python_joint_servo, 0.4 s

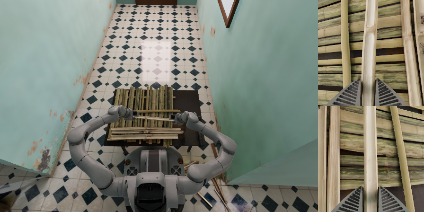R joints -3 -65 -79 -114 16 -45 43, 598 -181 89, 40 25 -88, 92 -11 38, 25. L joints -27 55 111 -103 -24 34 -41, 625 169 116, 35 -22 -91, -92 7 -38, 23. Camera -122 -40 1408, 55 -1 -83, -2 -100 0
right.servo_j([-0.047, -1.127, -1.379, -1.997, 0.272, -0.786, 0.743])
right.gripper.move(0.025)
left.servo_j([-0.475, 0.952, 1.934, -1.806, -0.423, 0.585, -0.717])
left.gripper.move(0.023)

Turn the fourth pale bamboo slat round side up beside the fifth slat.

right.servo_j([-0.155, -1.228, -1.384, -2.233, 0.146, -0.844, 0.428])
right.gripper.move(0.008)
left.servo_j([-0.352, 1.183, 1.933, -2.117, -0.311, 0.637, -0.308])
left.gripper.move(0.008)
